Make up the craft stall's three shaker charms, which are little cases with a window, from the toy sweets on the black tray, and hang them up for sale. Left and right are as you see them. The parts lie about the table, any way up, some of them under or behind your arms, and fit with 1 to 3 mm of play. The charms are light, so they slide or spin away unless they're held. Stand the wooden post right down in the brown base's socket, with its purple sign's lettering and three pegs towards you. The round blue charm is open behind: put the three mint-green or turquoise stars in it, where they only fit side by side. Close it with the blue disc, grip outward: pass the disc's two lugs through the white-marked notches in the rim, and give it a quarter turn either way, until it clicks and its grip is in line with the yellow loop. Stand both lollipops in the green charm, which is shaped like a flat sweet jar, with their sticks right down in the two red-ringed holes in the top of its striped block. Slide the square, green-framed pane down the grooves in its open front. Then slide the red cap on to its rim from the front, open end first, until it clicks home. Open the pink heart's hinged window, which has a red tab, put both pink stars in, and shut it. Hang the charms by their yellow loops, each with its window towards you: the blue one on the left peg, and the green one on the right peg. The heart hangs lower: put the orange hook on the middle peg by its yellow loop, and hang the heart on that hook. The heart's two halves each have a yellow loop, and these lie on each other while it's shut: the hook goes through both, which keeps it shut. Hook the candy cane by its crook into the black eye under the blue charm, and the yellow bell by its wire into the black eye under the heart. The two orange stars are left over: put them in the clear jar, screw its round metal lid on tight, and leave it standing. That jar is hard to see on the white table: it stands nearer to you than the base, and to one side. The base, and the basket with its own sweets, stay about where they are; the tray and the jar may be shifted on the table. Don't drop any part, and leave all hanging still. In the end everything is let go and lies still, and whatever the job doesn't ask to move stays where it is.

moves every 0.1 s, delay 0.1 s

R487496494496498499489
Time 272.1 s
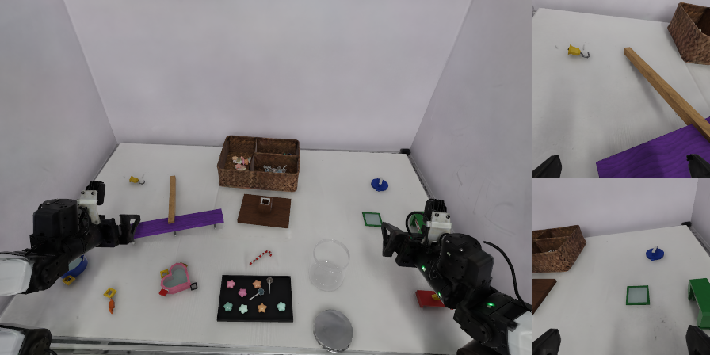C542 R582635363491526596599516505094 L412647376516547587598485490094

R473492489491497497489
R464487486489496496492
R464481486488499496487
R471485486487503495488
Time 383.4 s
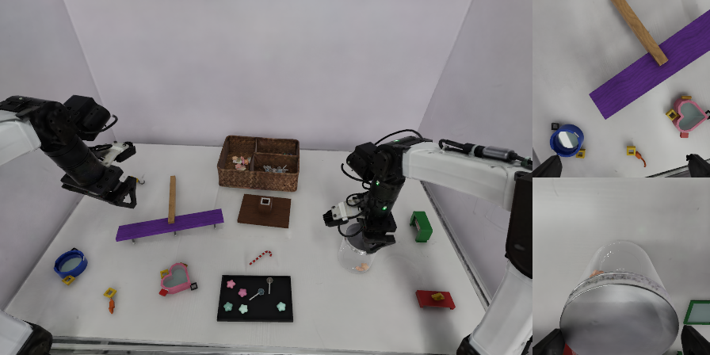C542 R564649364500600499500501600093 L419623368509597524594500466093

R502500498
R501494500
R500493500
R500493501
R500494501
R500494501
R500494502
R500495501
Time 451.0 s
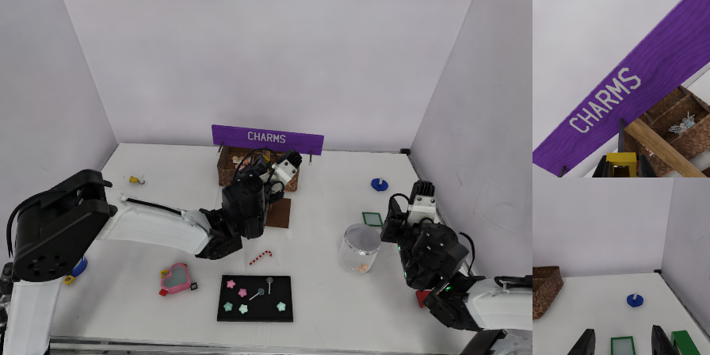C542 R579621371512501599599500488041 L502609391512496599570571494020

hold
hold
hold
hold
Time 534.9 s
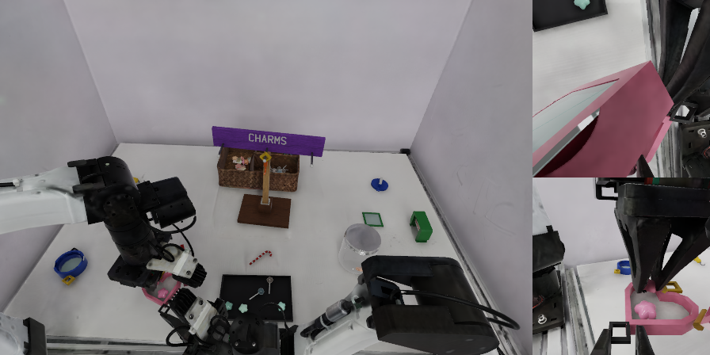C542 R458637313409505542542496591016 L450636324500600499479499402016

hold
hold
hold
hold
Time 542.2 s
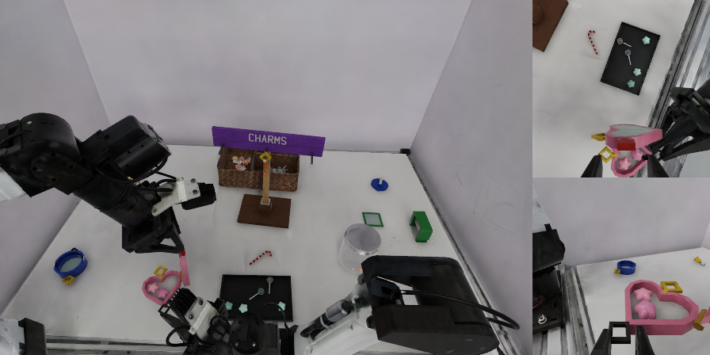C542 R458637313409505542542496591016 L466610331540591516534501406032

L500519500498500503500
L501517500498500503500
L501517500498500503500
L501519499498500503500
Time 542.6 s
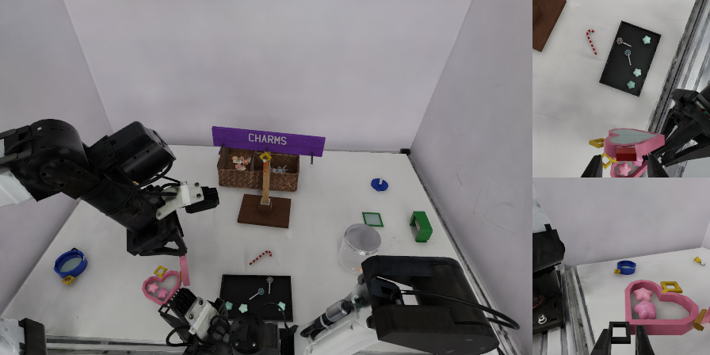C542 R458637313409505542542496591016 L467612331540590515534501406032

L499518498498500503500
L498515498498500503500
L497512499498500503500
L496511498498500503500
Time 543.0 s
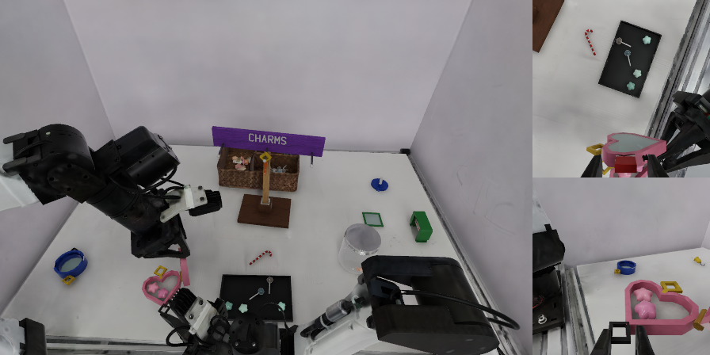C542 R458637313409505542542496591016 L467613331540591515534501406032

L496512498498500503500
L496512498498500503500
L496510498498500503500
L498506499
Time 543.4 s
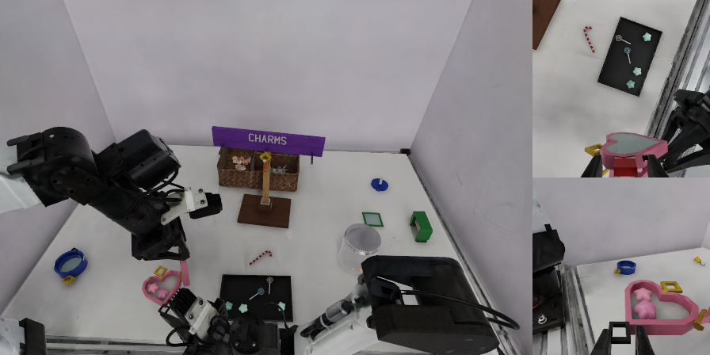C542 R458637313409505542542496591016 L467615331538591514534500406032

L499503500
L499502500
hold
hold
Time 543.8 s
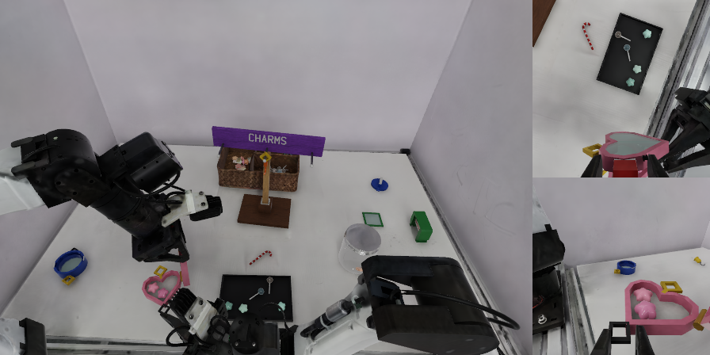C542 R458637313409505542542496591016 L467616331537592514534500406032

hold
L499500500500500500495
L499500499500500500495
L499500499500500500495
L500500499500500500495
L500499500500500500495
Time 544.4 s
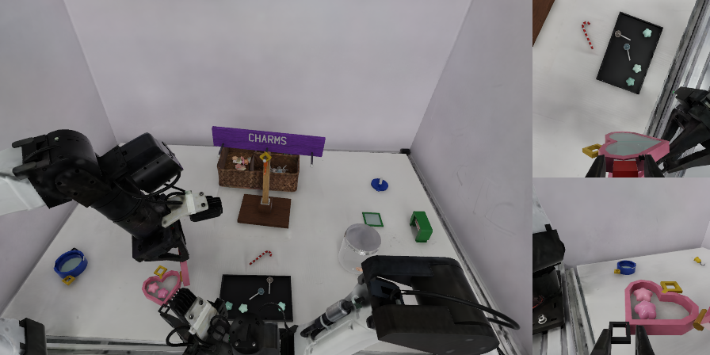C542 R458637313409505542542496591016 L466617331537592514534500406025

L500499500500500500495
L499499500500500500495
L500499500500500500495
L500499500500500500495
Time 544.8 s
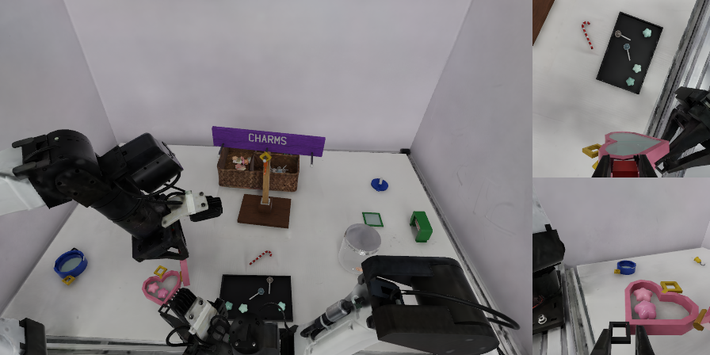C542 R458637313409505542542496591016 L467617331537592513534500406019

L500499500501500500495
L499499501501500500495
L499499501501500500495
L499499501501500500495
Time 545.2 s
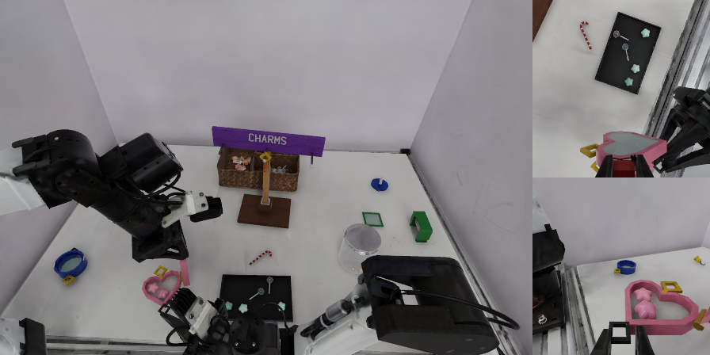C542 R458637313409505542542496591016 L467617330537592513534499406016

L500499501501500500495
L499499501501500500508
hold
hold
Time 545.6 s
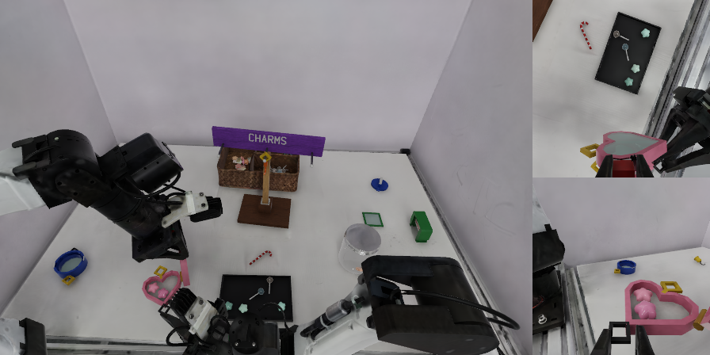C542 R458637313409505542542496591016 L467617330537592513534499406016

hold
L491499499501500498500
L483498497502499497500
L476499494502500495500
L471501491502500496500
L471504491502500496500
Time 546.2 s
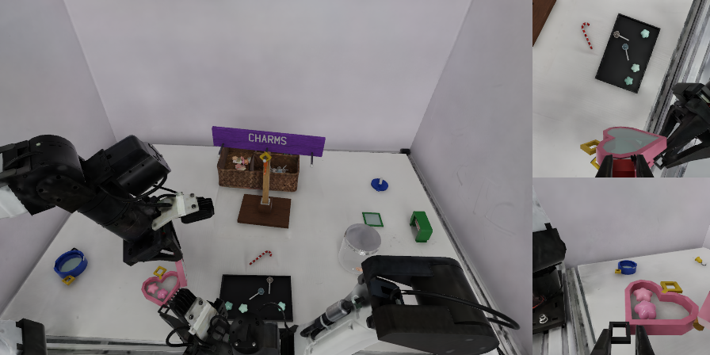C542 R458637313409505541541496591016 L462616329542590515534499406016

L473507492502500496500
L475510493502501496500
L476512494502501496500
L478514494502501496500
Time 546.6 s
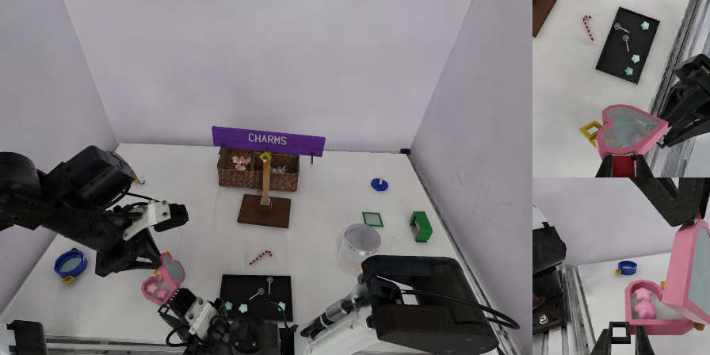C542 R458637313409505541541496591016 L454618326546587517535500406016

L479516495502501496500
L481519495502501496500
L482521495501501496500
L485522496502501497500
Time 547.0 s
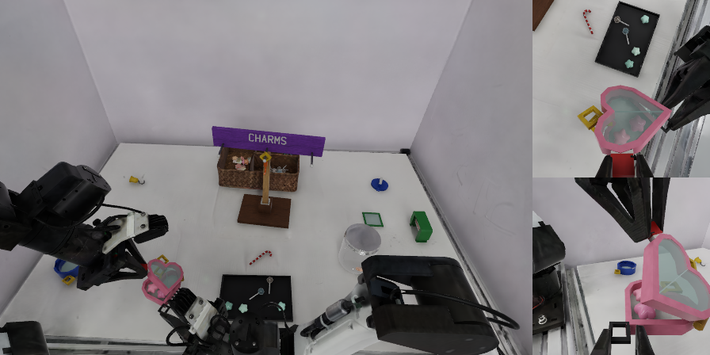C542 R458637313409504542542496591016 L448623324552584519535500406016

L486524497502501497500
L491518498
L493519499500500499500
L495517500501500499500
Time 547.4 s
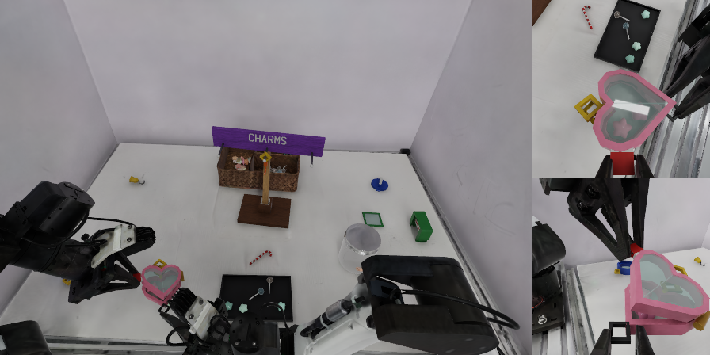C542 R458637313409505542542496591016 L445628322555581520535500406016

L494519500
L495515500
R500498500 L497513500500501500500
R500498500 L497514500
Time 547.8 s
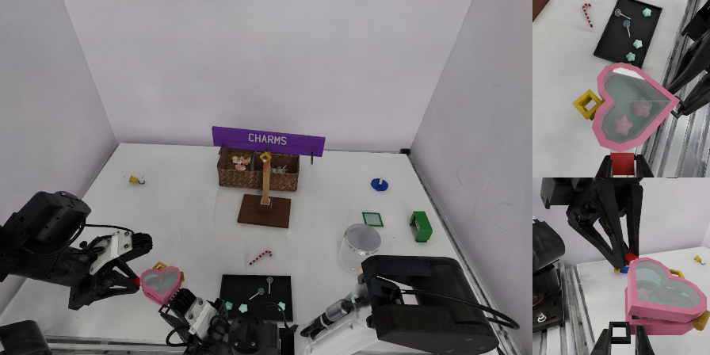C542 R458638313409505542542496591016 L444632322557580521535500406016

L497515500500501499500
R500498500 L498514500
R500498500 L498515500
R500498500 L499512501500501500500
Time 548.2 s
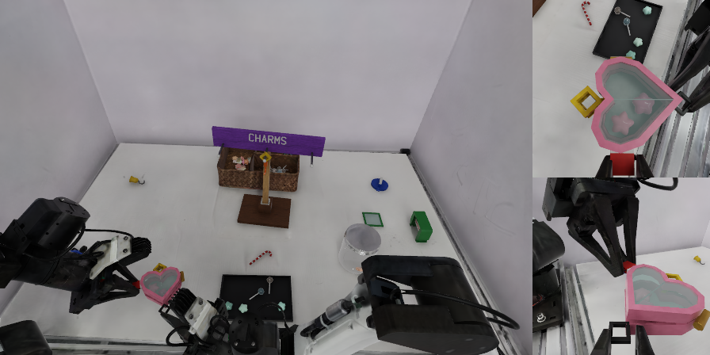C542 R458638313409505542542496591016 L443635322558578521535500406016

L499510501
L499507501
L499505501
L499504501
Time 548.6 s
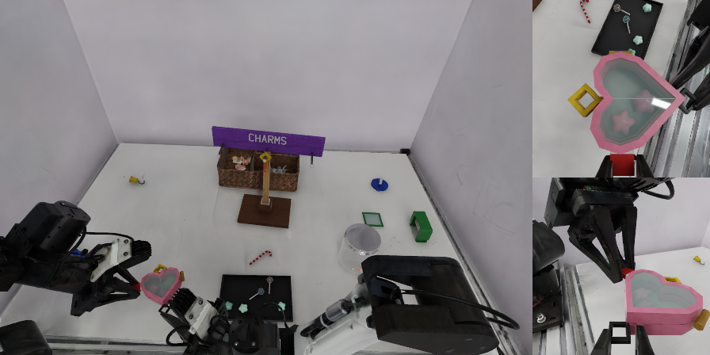C542 R458638313409505542542496591016 L443636322559578521534499406016

L499504501
L499504501
L499503500
L499503500
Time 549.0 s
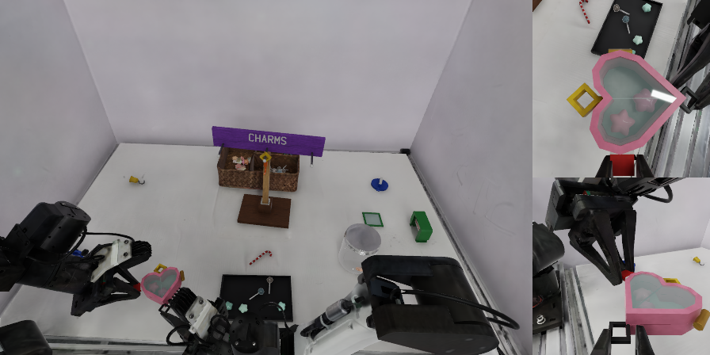C542 R458637313410505542542496591016 L443636322559578521534500406016

L499502500
L499502500
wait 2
L499501500500499501514
L499501500500499501512
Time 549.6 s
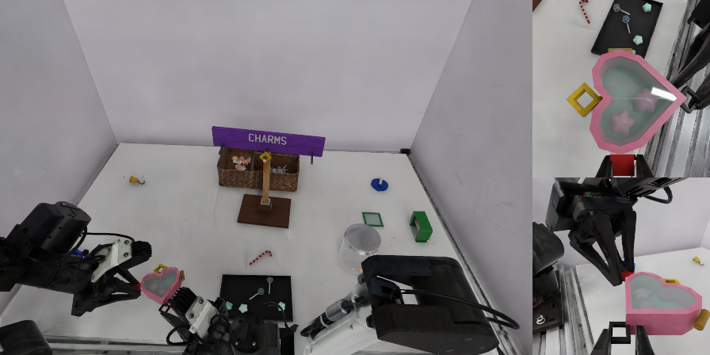C542 R458637313410505542542496591016 L443637322559578522534500406020

L500500499500500500508
L503497497
R500502500 L504497496
R500502500 L504497497
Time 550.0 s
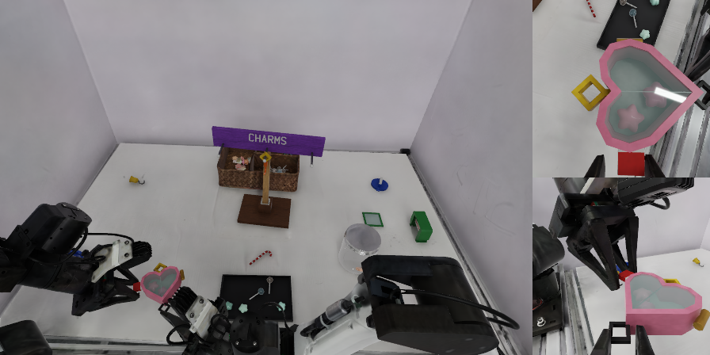C542 R458637313410504542542496591016 L442638323557579523536502407028

R500502500 L503497497
R500502500 L503497497
R500502500 L503497498
R500502500 L502498498
R500502500 L502498499
R500502500 L501498500
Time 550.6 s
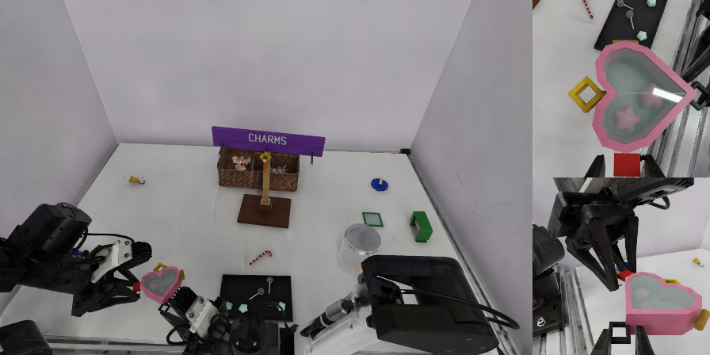C542 R458637313410504542542496591016 L443638323558579522535501406028

R500502500
hold
hold
hold
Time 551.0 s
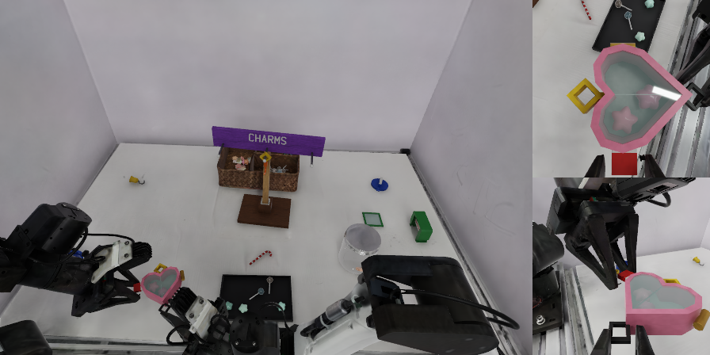C542 R458637313410505542542496591016 L443638322558579521534500406028

hold
L493489498
L485479495
L486479495
L492483496
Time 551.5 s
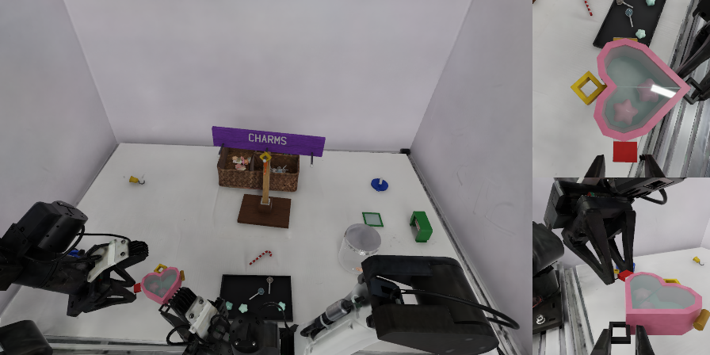C542 R458637313410505542542496591016 L440635322557579522537499407028

L497494494501504501500
L499498496501504501500
L500497498501503501500
L501495499502503500500
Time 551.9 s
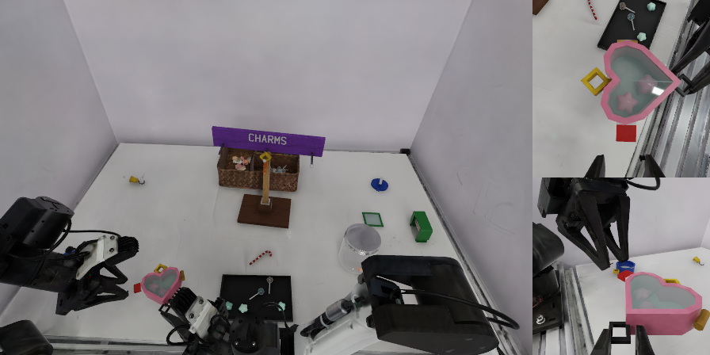C542 R458637313410505542542496591016 L439633321558578523537499407028

L501495500
L501496501
L501498500
hold
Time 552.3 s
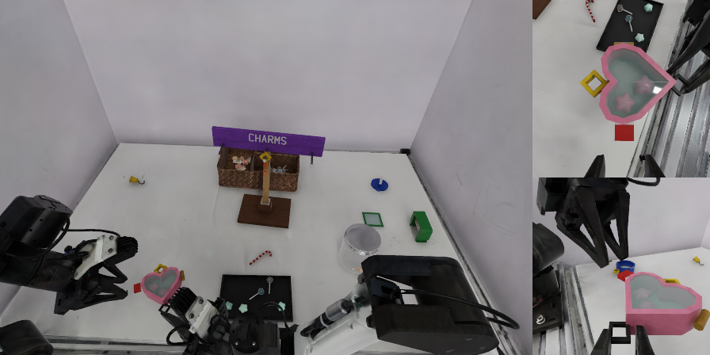C542 R458637313410505542542496591016 L439632321559578523535501406028

hold
R501497506507503498490 L503490505496495504514
R501494513513507496490 L506481510493490508514
R502490518518510494490 L509475517491485512523
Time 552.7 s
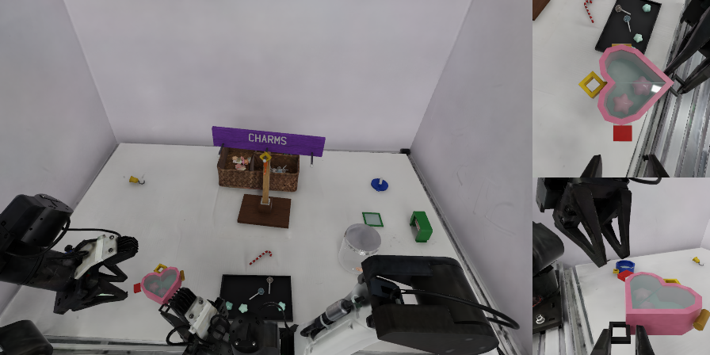C542 R458637313410505543542494590016 L440630321558579521534500406037

R502488522521512494490 L507477521490479515514
R501484525522514494490 L506481523492475517523
R500483528523515495490 L506482524494473518515
R500485528523515495490 L508483523497473517522
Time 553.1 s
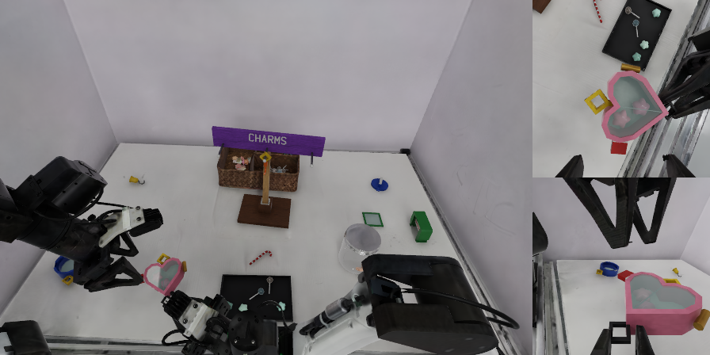C542 R459634318414501551549472583016 L448620327543589518546496411069

R501490526521514495490 L507486522499474515513
R501497522518512494490 L504491519500476514508
R501500519515511495490 L501495516502479512500
R501500516512509496490 L499496514503482510500
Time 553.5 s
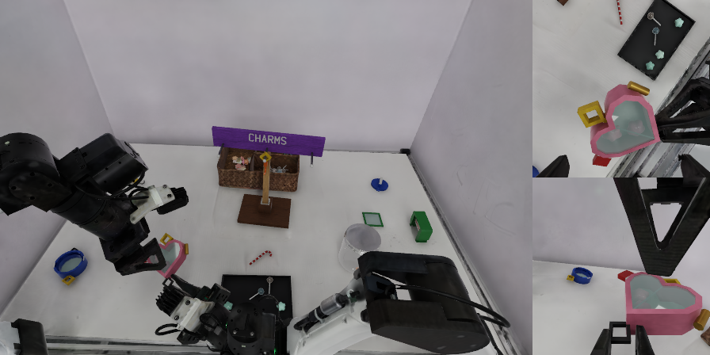C542 R459630323419495559555456571016 L454616333529593522560501420082

R500499514510508497490 L499497511504484508500
R500500513508507498490 L498497510504486507500
R499501512506506499490 L498497510504488506500
R499503511505505499490 L498497510504489506500
